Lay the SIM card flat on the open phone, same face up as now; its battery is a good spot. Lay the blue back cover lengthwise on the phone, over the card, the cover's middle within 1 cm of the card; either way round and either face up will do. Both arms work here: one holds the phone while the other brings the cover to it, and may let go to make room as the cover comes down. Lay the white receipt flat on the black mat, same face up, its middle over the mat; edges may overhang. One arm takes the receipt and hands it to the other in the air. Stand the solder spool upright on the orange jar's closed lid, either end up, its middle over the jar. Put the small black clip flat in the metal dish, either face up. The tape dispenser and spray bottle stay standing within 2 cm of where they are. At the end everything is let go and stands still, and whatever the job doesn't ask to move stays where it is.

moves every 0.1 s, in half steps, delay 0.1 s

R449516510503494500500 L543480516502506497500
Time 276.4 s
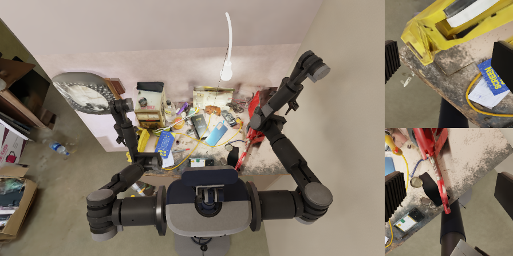C562 R604742403502600498574497433073e569726375 L402808392500600492573505568073e427781350

R395536518504486498500 L589460530506514495500
R371544518504480498500 L615466536506518495500
R369544516504480498500 L621482531505520496500
R368544518504480498500e484564478 L622504522504518498500e520510490
R378546518505482496500 L617522516504516501500
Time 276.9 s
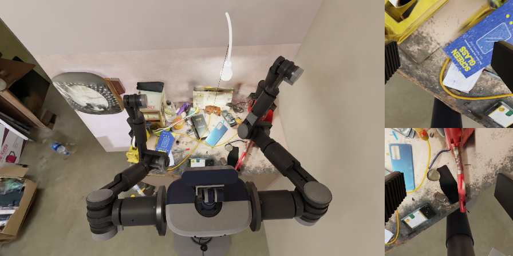C562 R574751409502600504582500443073e558735368 L428802400503600498581499559073e436777351

R387556517505482496500 L612534510502518504500
R386564514505480496500 L613536508502516504500
R397580512516474492500 L616536507502516504500
R407594512525468489500 L613536508502516504500
R421610507531466488500 L563522501500512503500
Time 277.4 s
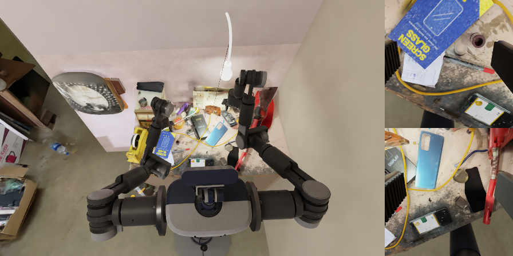C562 R547768414506598518592501460073e559754360 L458810405500600501587500549073e436780349

R430618501534466487500e524630433 L516508495
R435626497534466487500e542630429 L504502495e463500513
R441628499532466486500 L504500495e454498516
R466580493516480492500 L492500501
R489532487
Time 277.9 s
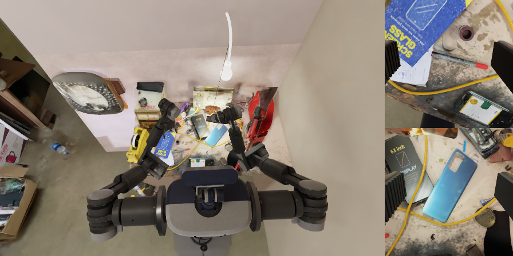C562 R532794416507588546599499487073e565780346 L460812404499600500589501546073e433780351

R495504496 L506500495
R495502496 L504500495
R495502496
R494502498
R496502499
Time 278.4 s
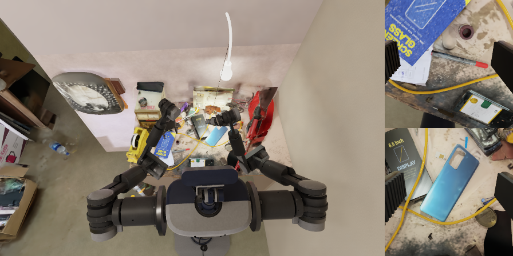C562 R532794416507588547599499486073e566782345 L460812404499600500589501546073e432780351

R497502498
hold
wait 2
R496542519500498500484 L515520503505472506491
R492586539500494500484 L531538505512444514491
R496610539498492499472e556536494 L543548499514440515483
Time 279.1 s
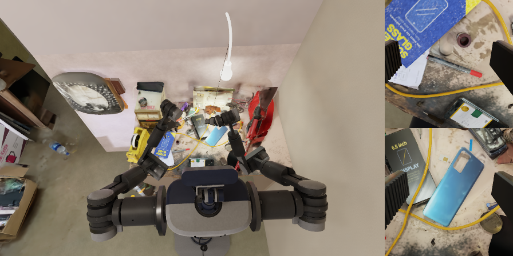C562 R530802420505588548599500489056e568785343 L462815406494600505576502565065e434780350

R499610539498492499485e563530501 L545548496512440514489e516506492
R508602540498492496480 L538548498513440517484e503494507
R503598534497494498490 L530548502513440519490
R502588524498498499494 L512558504506466512493
R504578515e533512499 L496566505502492504500e470508503
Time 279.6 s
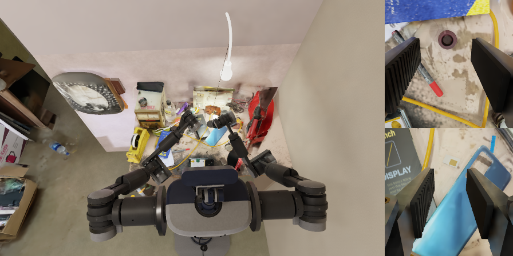C562 R529827430503588548600500495028e578791341 L472828406478597509534499594044e438781348

R503546507e527504507 L493542500e471506506
R508514503 L487514501
hold
hold
hold
R499502514500500500490
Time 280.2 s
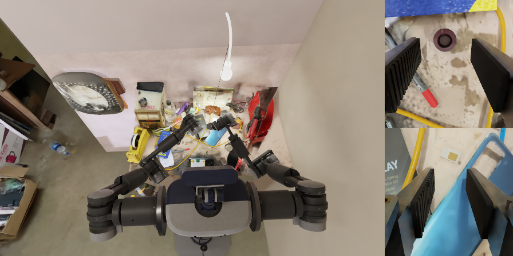C562 R529833431503588547600499495028e581792342 L471833406477597509533499594044e435782349

R500506527500500500490
R499508532500500500483
R499508532500500500491e510482527
R499516532500500500493e513482527
R505524534
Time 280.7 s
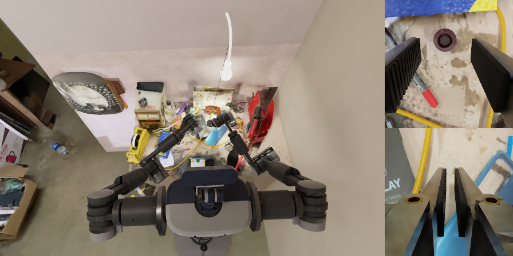C562 R529836439503588547600500495006e581789345 L471833406477597509533499594044e435782349

R504538528
R503544527
R502534514
R502522501e513496509
R509510511503500500500e522498511
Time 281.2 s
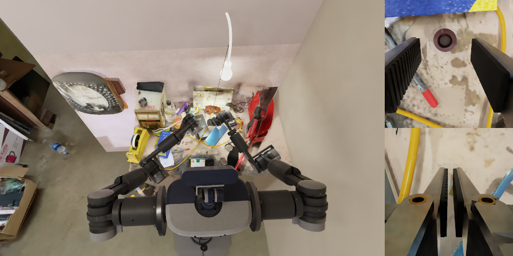C562 R528844443502588547600500495004e583788347 L471833406477597509533499594044e435782349

R519502529510500497500
R519500531511500498500
R517500527508500499500
R520500527508500499500
R519500529508500499500
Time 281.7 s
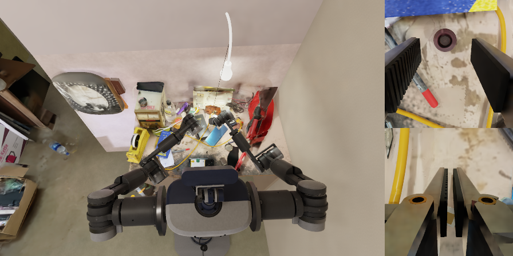C562 R533844451503584554600499495004e587788348 L471833406477597509533499594044e435782349

R520502530508500499500
R519502529510500500500e522500506
R513496517e520498507
R508492503
R506494502500530500538
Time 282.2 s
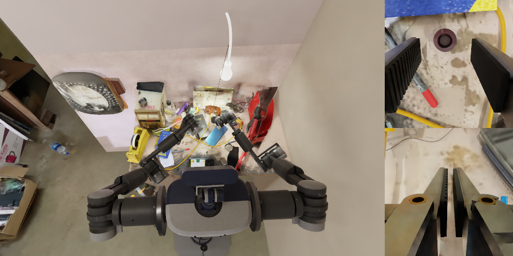C562 R536843456504581559600499495004e588788349 L471833406477597509533499594044e435782349

R512502501500560500539
R488498496499534502528
R482496497497504500510
hold
hold
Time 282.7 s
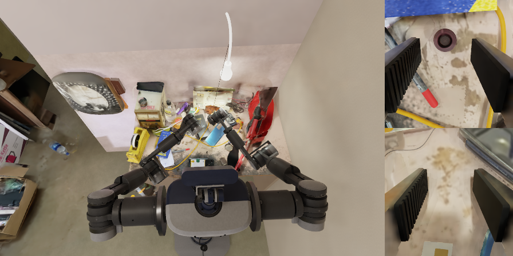C562 R538844456519581556595499469041e579784350 L471833406477597509533499594044e435782349

hold
hold
R480490483500468500489
R460478466500436500490
R479490465498430499489
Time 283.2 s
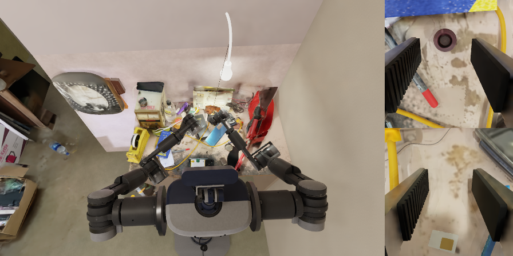C562 R532841453504581558600499494030e586786350 L471833406477597509533499594044e435782349

R493496473495430496500
R505502479492430494500
R511504481492432494500
R512502484492432494500e562480523
R512502484492432494500e543472526
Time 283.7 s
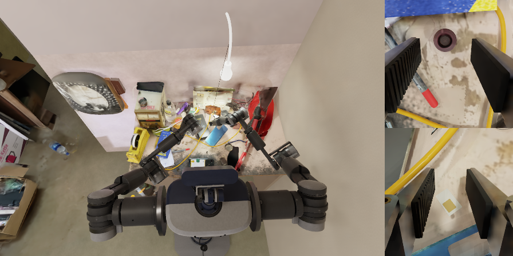C562 R528841444471586543580497560028e607787352 L471833406477597509533499594044e435782349

R507508490492444497500
R507514497496454499500
R503508500497476500500
R505502504
hold
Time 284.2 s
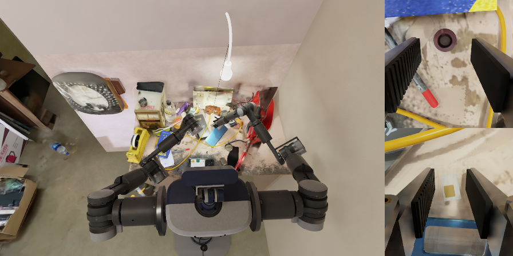C562 R529843442460588527555499583028e613782356 L471833406477597509533499594044e435782348

hold
hold
R497510500 L494524501
R494518501 L490548503
R496512499 L488544499
R498506499 L491526499e473496513
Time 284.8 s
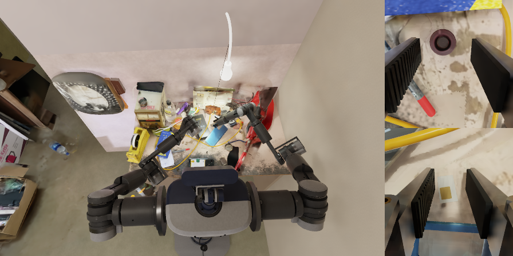C562 R529845443460588527556499583028e612782356 L470840407478597509533499594044e433784348

L496518499e473490517
L488514506
R500500500500500500495 L493508503499500502495
R500500500500500500495 L497502500499500502495
R500500500500500500490 L500500500500500500490
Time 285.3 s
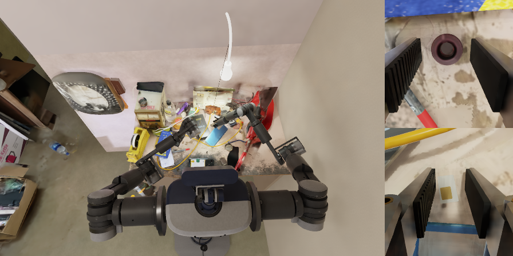C562 R529845443460588527556499583023e612783356 L468843407477597508533500594039e430784349

R500500500500500500490 L500500500500500500490
R500500500500500500490 L500500500500500500490
R500500500500500500492 L502500501500500500490
R500500500500500500494 L500500500500500500490
R500500500500500500495 L500500500500500500490
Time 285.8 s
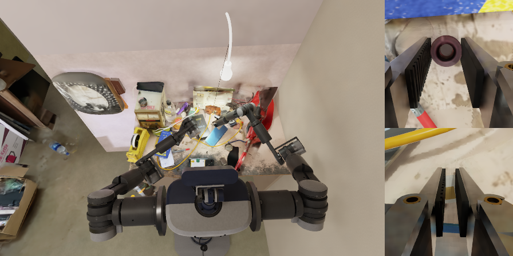C562 R529845443460588527556499583002e612783356 L468843407477597508533500594025e430783349

L500500500500500500495
L500500500500500500495
L500500500500500500495
L500500500500500500505
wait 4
R500500500500500500528
R500500500500500500528
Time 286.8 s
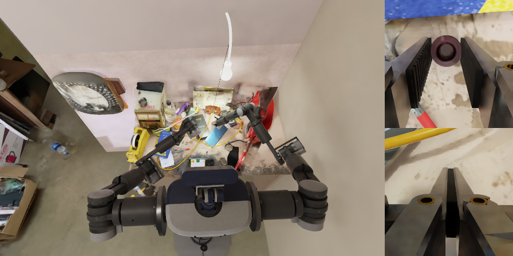C562 R529845443460588527556499583005e612783356 L468843407477597508533500594025e430783349

R498500499500500500522
R500500500500500500506
hold
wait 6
R500504500
R500508500
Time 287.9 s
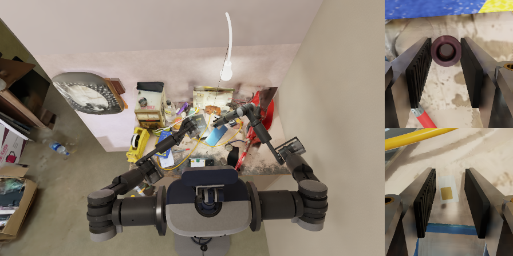C562 R529845443460588528556499583026e612783356 L468843407477597508533500594025e430783349

R500506500500500500495
R500502500500500500495
R501502498500500500495
R501502498500500500490
R500502500500500500495
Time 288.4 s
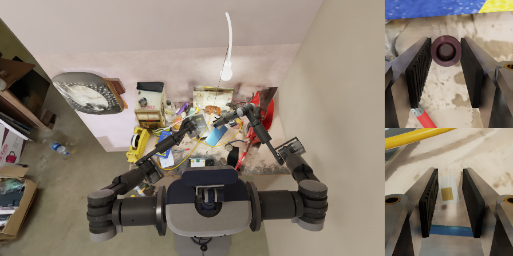C562 R528845443460587528555499583018e612783356 L468843407477597508533500594025e430783349

R500502500500500500491
R501502498500500500493
R501502498500500500495
R500502500500500500495
R500502500500500500495
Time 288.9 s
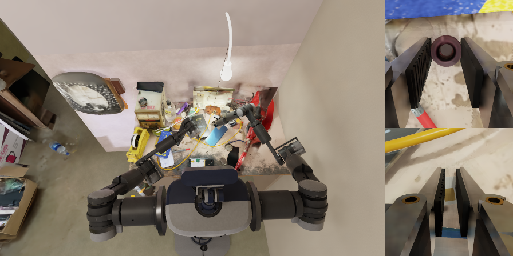C562 R528845443459587528556499583009e612783356 L468843407477597508533500594025e430783349

R501500498500500500495
R501500498500500500505
hold
hold
hold
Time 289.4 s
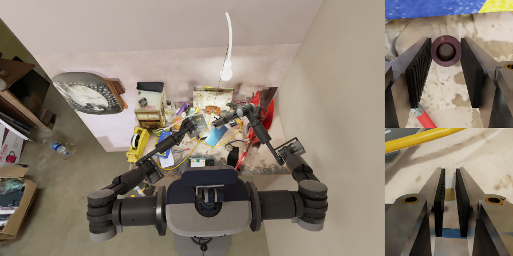C562 R528845443459587528555499583009e612783356 L468843407477597508533500594025e430782350

R501490498 L502466504
R501478498 L501430508
R499476494500532500500 L507410527501506498500
R495476489502564501500 L511404543501512498500
R488480479503568500500 L512426558503534500500e484432553
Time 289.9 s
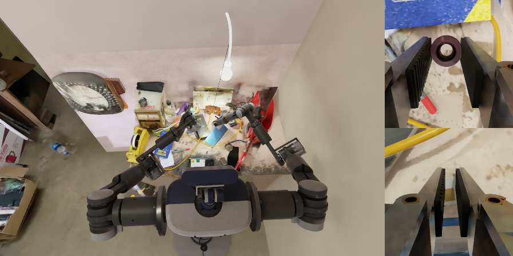C562 R530842443469587537575499566009e609785354 L469827411477597508537501593025e430775355

R482480477503566500500 L512450568503556500500e465438549
R478476479503566502500e407530462 L499462576503560502500
R476476478503568502500e391522463 L502466578502558501500
R474478474502568504500 L504472577502560501500
R475476477502566504500 L504476577502560501500
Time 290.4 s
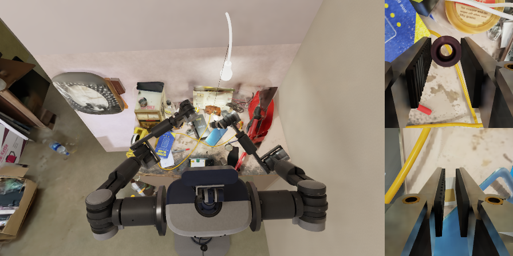C562 R529837438499586551600498504009e590790346 L474818429487597520582500557025e425762364

R475454457498546503500 L496508559502536501500
R471434434493526503500 L490538545502512501500
R470436416495514504500 L493532520
R462446396495506504500e481498491 L496510502
R460472382e487508481 Le506508495
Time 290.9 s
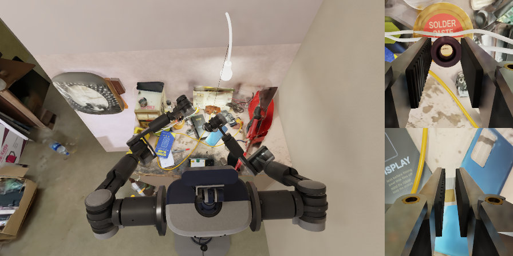C562 R524826418512589544597499477009e574789341 L473821439490597522591500542025e423758367

R459488383500502500500 Le506508495
R456500374499504502500
R452500371499504502500
R455510375499504502500e476508465
R455516378498504503500e479506468
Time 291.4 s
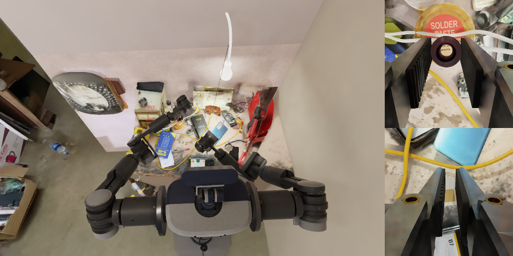C562 R513825387513589543596499472009e569793332 L473821439489597522591500542025e424758366

R468542408
R476570428
R491548459
R501516486e504500501
Re502494511
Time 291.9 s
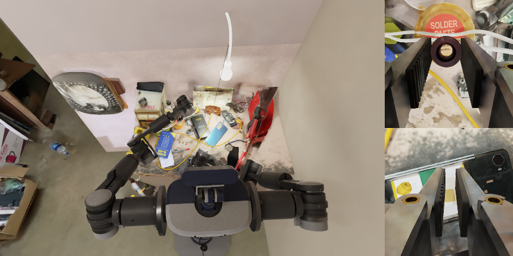C562 R508835371512590543596500472009e568796324 L473822439489597522591500542025e424758366

R500498503
hold
hold
R501524498 L498514499
R501548496 L498526499
R504544495 L498532496
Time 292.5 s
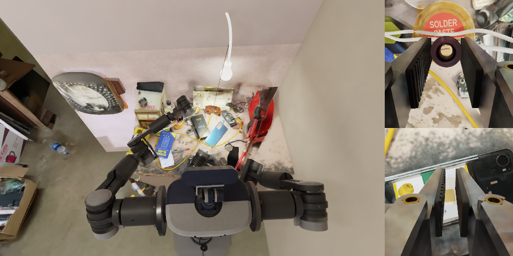C562 R507839372512589543596501472009e569797325 L473824438490597523591500542025e423760366

R504530495e511500508 L496534495
R501514498e509494519 L495530496
R504504505 L497528498
R502500504501500498521 L498516499500500500516
R500500500501500498521 L498506499500500500516
